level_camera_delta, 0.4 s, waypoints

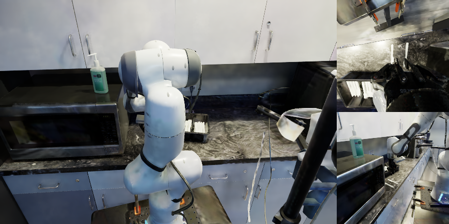R -91 698 921, -2 100 -1, -99 -1 10, 27. Camera 818, 0 50 86, 100 0 0

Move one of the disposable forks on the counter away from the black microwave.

R441566445502502498501
